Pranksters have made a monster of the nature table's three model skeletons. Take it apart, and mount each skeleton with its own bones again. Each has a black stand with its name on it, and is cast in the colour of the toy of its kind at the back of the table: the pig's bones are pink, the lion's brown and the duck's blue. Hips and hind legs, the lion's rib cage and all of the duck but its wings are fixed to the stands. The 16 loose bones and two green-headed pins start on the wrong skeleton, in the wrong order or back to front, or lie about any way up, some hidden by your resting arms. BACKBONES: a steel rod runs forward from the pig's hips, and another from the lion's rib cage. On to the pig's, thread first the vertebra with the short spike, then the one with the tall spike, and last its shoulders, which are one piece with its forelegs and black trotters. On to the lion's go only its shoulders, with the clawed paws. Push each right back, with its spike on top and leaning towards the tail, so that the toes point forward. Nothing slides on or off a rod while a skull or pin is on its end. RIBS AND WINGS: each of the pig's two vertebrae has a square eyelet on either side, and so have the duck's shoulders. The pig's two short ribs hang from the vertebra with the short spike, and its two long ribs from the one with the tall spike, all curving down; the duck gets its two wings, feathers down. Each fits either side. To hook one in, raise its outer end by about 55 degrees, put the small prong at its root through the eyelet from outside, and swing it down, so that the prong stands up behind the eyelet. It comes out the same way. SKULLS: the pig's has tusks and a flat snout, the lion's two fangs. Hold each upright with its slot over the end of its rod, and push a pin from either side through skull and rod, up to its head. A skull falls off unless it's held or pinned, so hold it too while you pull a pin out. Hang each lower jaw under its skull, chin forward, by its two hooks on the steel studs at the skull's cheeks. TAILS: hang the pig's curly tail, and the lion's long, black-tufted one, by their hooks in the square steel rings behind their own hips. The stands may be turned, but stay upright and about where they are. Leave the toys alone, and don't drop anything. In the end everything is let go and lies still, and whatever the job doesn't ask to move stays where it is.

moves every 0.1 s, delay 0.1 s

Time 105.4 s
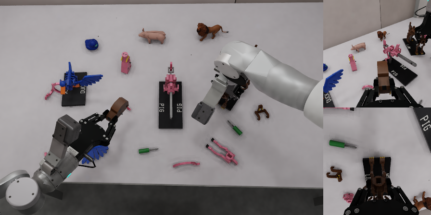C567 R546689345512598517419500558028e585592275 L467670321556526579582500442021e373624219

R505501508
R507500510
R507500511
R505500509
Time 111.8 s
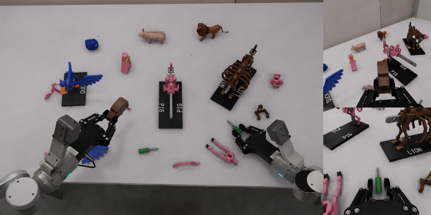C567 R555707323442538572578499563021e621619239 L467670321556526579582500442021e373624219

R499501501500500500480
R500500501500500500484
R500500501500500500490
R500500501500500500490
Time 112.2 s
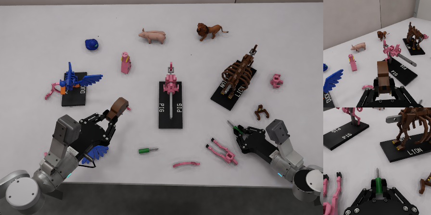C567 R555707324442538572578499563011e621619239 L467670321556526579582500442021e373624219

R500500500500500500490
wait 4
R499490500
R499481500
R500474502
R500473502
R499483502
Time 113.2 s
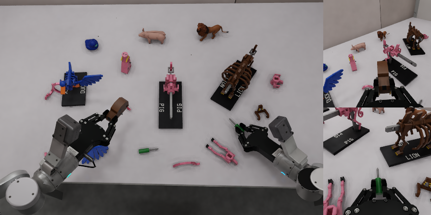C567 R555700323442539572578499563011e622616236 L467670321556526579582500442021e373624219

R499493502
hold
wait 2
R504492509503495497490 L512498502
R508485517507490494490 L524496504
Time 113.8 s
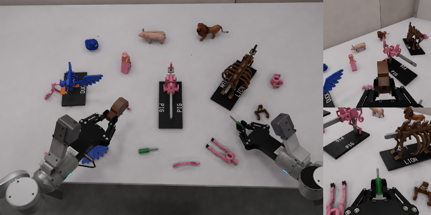C567 R555697324441538571577498564011e623614234 L467671321556526579582500442021e374626220

R515478528511488491490 L544491505501501498490
R516475532512485490490 L556489507502501498490
R510478530510488492490 L565491507502501497490
R505483525508492494490 L567494508502501497490
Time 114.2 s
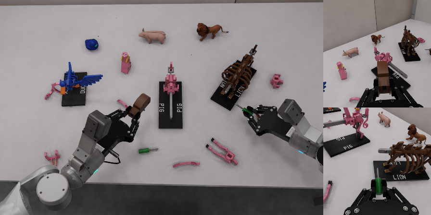C567 R559690333432537564561480577011e623612236 L485669324556525579582501442021e381640226

R496492516504495497490 L566506508
R492496512 L564515508502501498490
R492499505 L560525507
R497499502 L557531507
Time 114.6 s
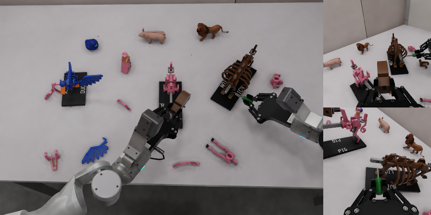C567 R558686339430537561556474579011e621612240 L511672326557521580581501442021e400659237

L549528506501500499490e547525509
L542525505e542520505
L532520505
L525514507
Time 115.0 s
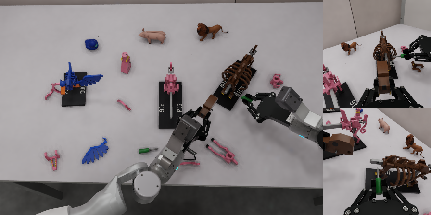C567 R558686340430537561556474579011e621612240 L530683329557520580581501442021e417668241

L517505510
L512501511
L506498508
L503498503
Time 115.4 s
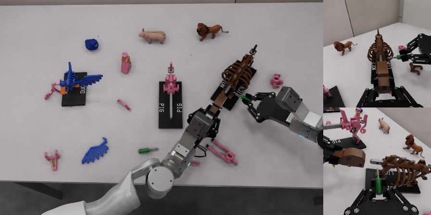C567 R558686340430537561556474579011e621612240 L536686332557520580581501442021e424669243

L501498501
L501498500
L502498500
L501498500
L501498500
L501498500
L501498500
L501498501
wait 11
L501500502501500499490
L502499505
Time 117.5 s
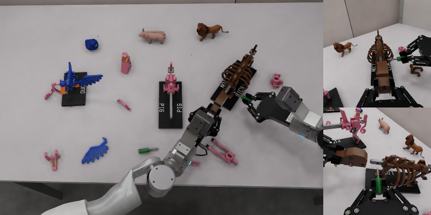C567 R558686340430537561556474579011e621612240 L536685333557520580581500442021e425669244

L503500507
L504499507
L505500507
L505500507
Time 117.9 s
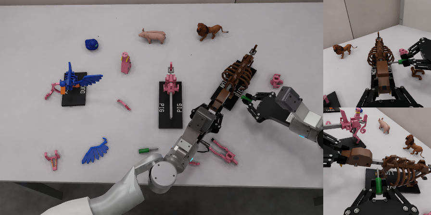C567 R558686340430537561556474579011e621612240 L538685335557519580581500442021e427669245

L503500504
L503500504
L504500505
L503500504
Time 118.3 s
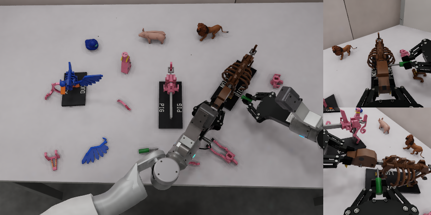C567 R558686340430537561556474579011e621612240 L539685337557519580581500442021e429669246

L503500504
L504501505
L503500504
L501500502
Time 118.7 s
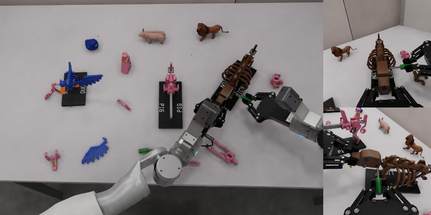C567 R558686340430537561556474579011e621612240 L541685339557519580581500442021e431668247

hold
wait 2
R498500502
R495500504
R493500505
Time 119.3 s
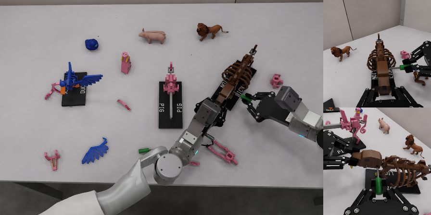C567 R557686340430537561556474579011e621612241 L541685339557519580581500442021e431668248

R492500505
R492500506
R493500505
R496500503
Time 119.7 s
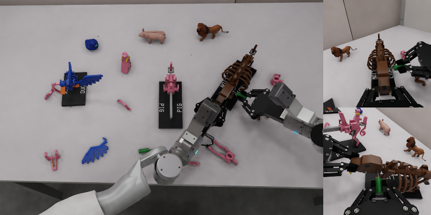C567 R554686342430537561556474579011e619613243 L541685339557519580581500442021e431668248

R496500503
R495500504
R496500503
R496500503
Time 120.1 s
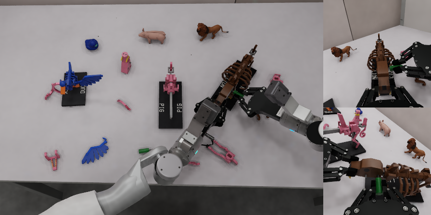C567 R552686344430537561556474579011e618613245 L541685339557519580581500442021e431668248

R495500504
R497500503
hold
hold
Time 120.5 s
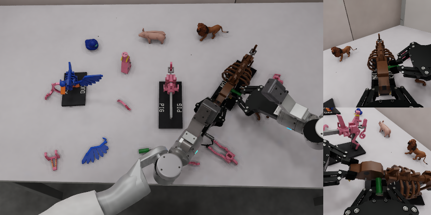C567 R551686345430537561556474579011e618614246 L541685340557519580581500442021e431668248

hold
R500500500500501500514 L501499500500500500514
R500500500500501500510 L501499500500500500512
R500500500500500500507 L500500500500500500510
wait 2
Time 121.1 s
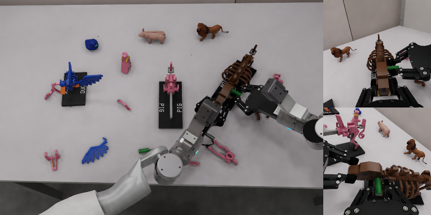C567 R551686345431537562556474578020e618613246 L541685339557519580581500442032e431668248

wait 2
R508496492 L494499492
R516492485 L488497483
R524495482497506500527 L482496480
R525500481494511500527 L479495481499499501500
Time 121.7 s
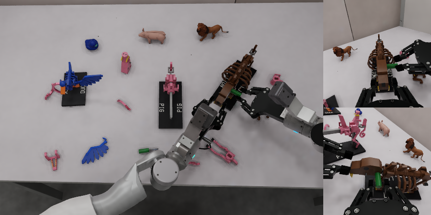C567 R555685341432537563557475578025e620612241 L538683335557518580581500442032e427668246

R526508480490517501516 L469491487497498502500
R526514480487523501500 L462487493495498502500
R524518478485524501500 L456483497496498502500
R523518478486523502500 L455482496496498503500
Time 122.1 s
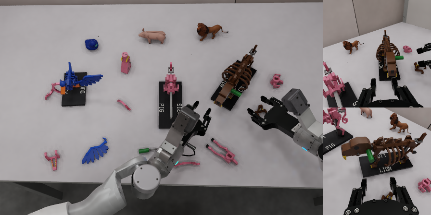C567 R567689334451547573578487561046e625609231 L525680331555524580582499443032e415666241

R524517479486523501500 L454483496496498503500
R524518479486523501500 L455482497496498503500
R517515487490518501500 L456484497496498503500e471485485
R511514493492513500500 L457483497496498503500e473485484
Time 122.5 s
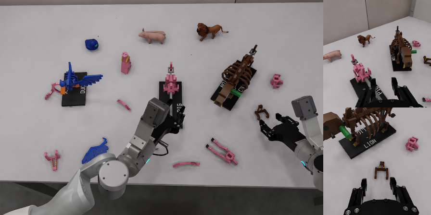C567 R577696326476561575595498532046e626609227 L507673330552532579584498446032e401660237

R503512501496506500500 L464487496496498502500
R497510506 L470488498498498502500
R499507504 L480493498
R500503500e500505499 L486495499499499502500
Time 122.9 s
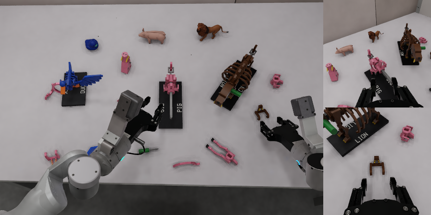C567 R579700327482565574597500524046e625610230 L493668329549537579585498448032e392654233

Re501504497 L493498499
R501501499 L497499501
hold
hold
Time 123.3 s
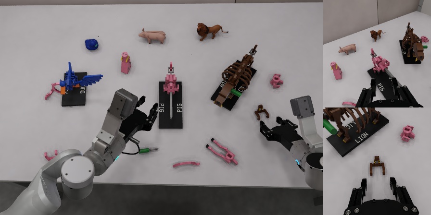C567 R579700327481565574597500524046e625611230 L491667329549538579585498448032e391653232

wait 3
R499506505
R498510509
R496509508
R497507506
R497506506
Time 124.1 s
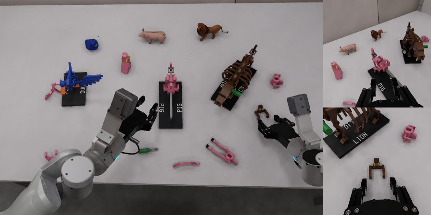C567 R578703330482565574597500524046e624612233 L491667329548538579585499448032e391653232

R498506506
R498504505
R498504505
R497504505
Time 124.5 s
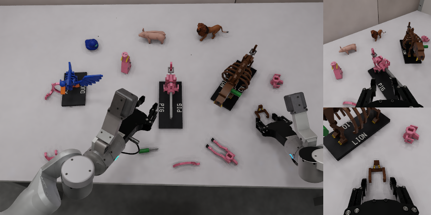C567 R578706332482565574597500524046e623614236 L491667329548538579585499448032e391653232

R498505505
R498503503500500500460
R499501501500500500460
R499500500499500500467
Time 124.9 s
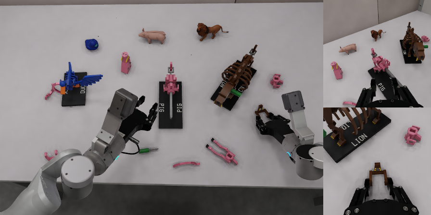C567 R577707333482565574597500524034e622615238 L491667329548538579585499448032e391653232

R499500500499500500467
R499500500500500500466
hold
hold
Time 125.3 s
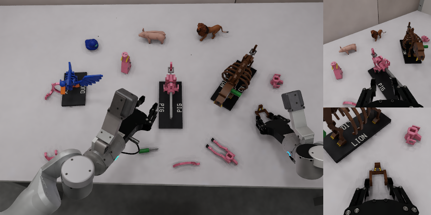C567 R577707333482566573597500524034e622614238 L491667329548538579585499448032e391653232

R499490500
R499481500
R500474502
R500474502
R500483502
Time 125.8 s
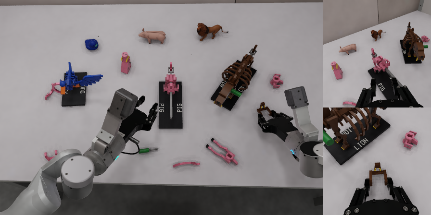C567 R577700333482566573597500524034e623612235 L491667329548538579585499448032e391653232

R499493502
hold
hold
R494493491500494496490
R489487482500489491490
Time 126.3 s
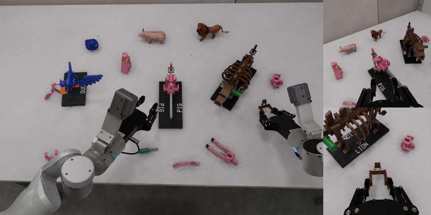C567 R577697333481566573597499526034e624611233 L491667329548538579585499448032e391653232

R483483475499483487490
R479481472499479485490
R479484479499478484490
R480490486499478483490
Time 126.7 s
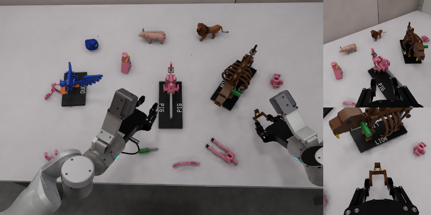C567 R570691323477572566584481550034e625608229 L491667329548538579585499448032e391653232

R481494492499477483490
R481497495499477483490
R483498498499478483490
R482498498499477483490
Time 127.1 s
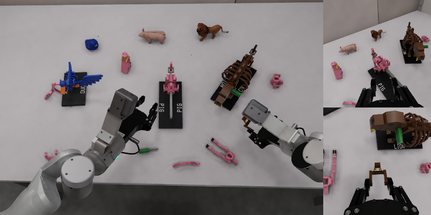C567 R562690319477580556555464575034e624605232 L491667329548538579585499448032e391653232

R482498499499477483490
R483499499499478483490e490496521
R483499500499478483490e488495522
R483500499499478483490
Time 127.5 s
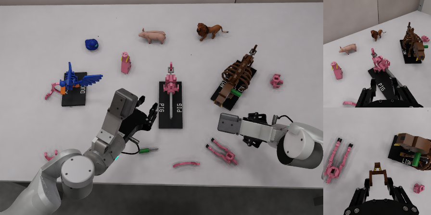C567 R555689318481587546516457589034e620603241 L491667329548538579585499448032e391653232

R484499499499477483490
R484499499499477483490
R484499501499478482490
R483499501499478482490
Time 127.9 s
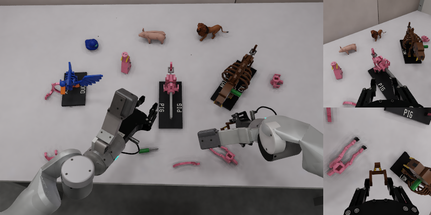C567 R548690318490592538474461588034e613597252 L491667329548538579585499448032e391653232

R482501506499477482490
R483504509499477482490
R482509518500477483490e464497528
R481514524499478483490e461505527
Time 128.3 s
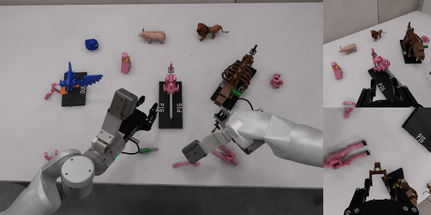C567 R541691321502594534437474573034e600590265 L491667329548538579585499448032e391653232

R485515524499484487490
R489512524500488490490
R501507522500494494490
R508502519500498497490e501509501
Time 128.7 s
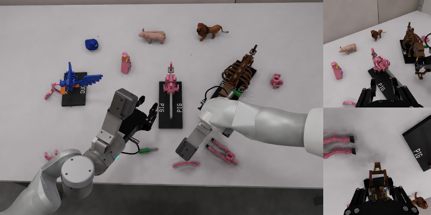C567 R536696330510593535419488557034e588591273 L491667329548538579585499448032e391653232

R513499518e508510498
R511499516
R510498515
R508499512
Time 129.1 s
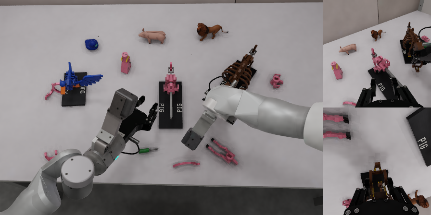C567 R540696337512593534418490557034e588594273 L491667329548538579585499448032e391653232

R505500506
R502500502
hold
hold
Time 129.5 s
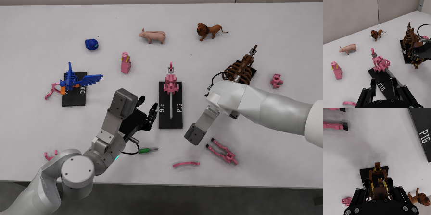C567 R541695340512593535418489557034e589594273 L491667329548538579585499448032e391653232

R501498501501499502490
R501495502503499504490
R501493502503500504490
R500492502502499503490
R499492501
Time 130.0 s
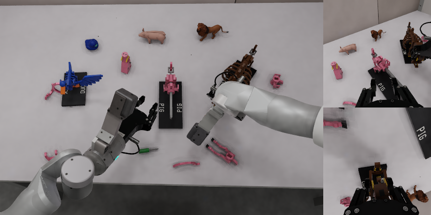C567 R542694340507592538418484555034e592594271 L491667329548538579585499448032e391653232

R500493500e507503497
R500496499e506504497
R501500498
R502500498
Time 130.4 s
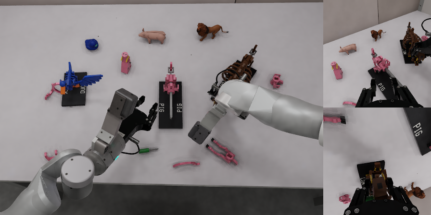C567 R542691340506592539418483555034e594594270 L491667329548538579585499448032e391653232

R502500498
R501499499499501499490
R501497500498501497490
R500495501497501495490
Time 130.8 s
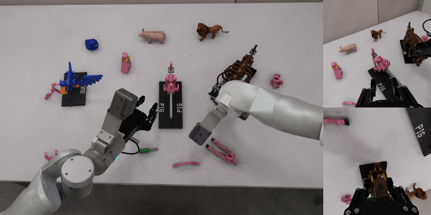C567 R542692339508593537418485556034e593594270 L491667329548538579585499448032e391653232

R499495501497501494490
R499494501496501492490
R499493501495501491490
R499495502497501495490
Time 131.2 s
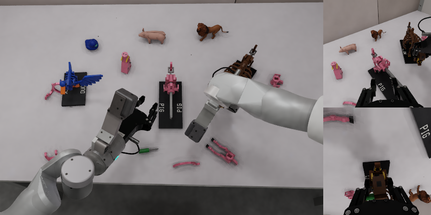C567 R543690339518594531418497558034e588592273 L491667329548538579585499448032e391653232

R498498503
R500499501
hold
hold
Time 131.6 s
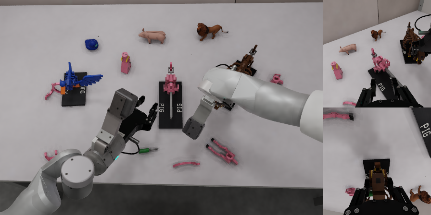C567 R542689340520593529419500558034e586591274 L491667329548538579585499448032e391653232

hold
R500499499501499500490
R500497498502498500490
R500495499
R500495500
R500495501501501499490
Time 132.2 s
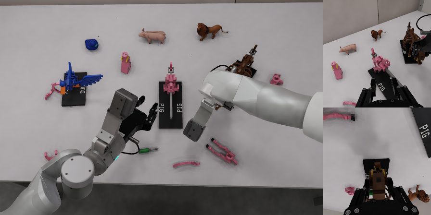C567 R542688339520593531418499557034e586591273 L491667329548538579585499448032e391653232

R500495500
R500496501
R501498502500500501490
R502499503499500502490
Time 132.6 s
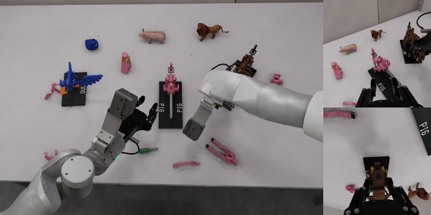C567 R542686339521593531418499557034e586590273 L491667329548538579585499448032e391653232

R502499504498500502490
R502500504e498497500
R503500504498500501490e498497500
R503499504498500501490
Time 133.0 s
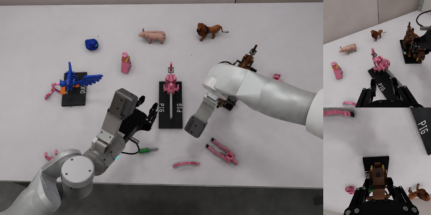C567 R543686340518594529418498557034e587590273 L491667329548538579585499448032e391653232

R503499505498501501490
R502501503
R501503502
R500505500499499501490
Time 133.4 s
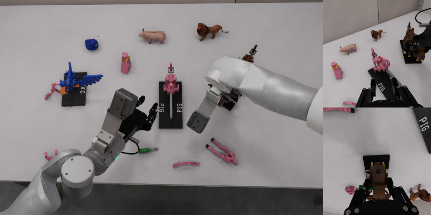C567 R544686342517595526418499558034e587590273 L491667329548538579585499448032e391653232

R500507500
R501505500
R500503500
hold
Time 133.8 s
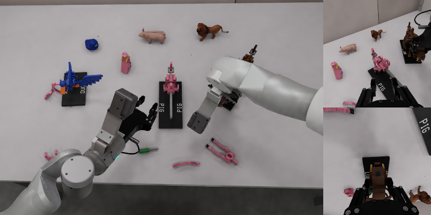C567 R544688342516595526418498557034e587590273 L491667329548538579585499448032e390652232

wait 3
R500501499499500500514 L490499499499500500500
R500501499499500500512 L480499498498499501500
R498489496500500500510 L466497497497498502500
R497477494 L458496494495498503500
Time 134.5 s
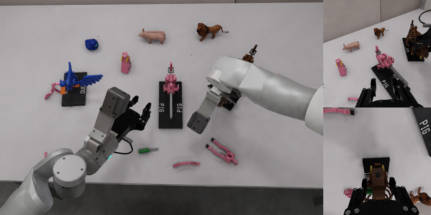C567 R543688341516596525418499557044e586590273 L485667328547541578586498449032e387649230

R492466495501499501471 L456495496496498503500
R488464495501497500470 L460495496496498503500
R476466499502490499482 L467497497497498502500
R465468503503484499500 L474497497498499502500
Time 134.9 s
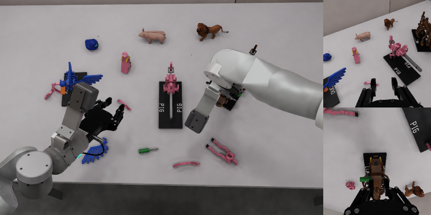C567 R539676339515595526415499553018e587584271 L468665327543547577588498452032e378636223

R454474504504479499500e477480502 L483499497
R449478505505476499500e473483503 L489498498
R451492505504477498500 L495500499
R453505505504479498500
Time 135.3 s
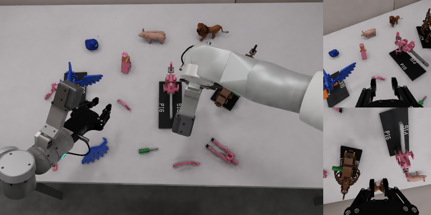C567 R520667340507594534403499524016e578578273 L462665327542549576588498452032e374628220

R462514503503483499500
R472516503502487499500
R487515505501494499500
R496514505
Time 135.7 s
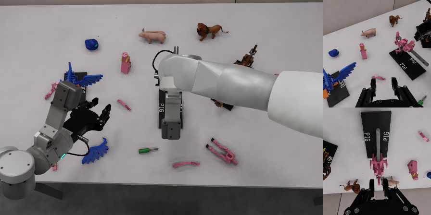C567 R506672343501592539400500502016e570581276 L462665327542549576588498452032e374628220

R501508504
R500503502
hold
hold
